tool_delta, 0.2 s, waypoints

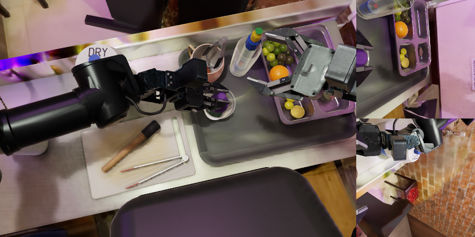R 150 497 226, -80 39 46, 36 -32 88, 77. L 108 692 210, 87 49 2, 3 -1 -100, 22. Camera 821, 0 98 22, 100 0 0

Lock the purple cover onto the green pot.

R500500500500500500501 L490501505500500500483
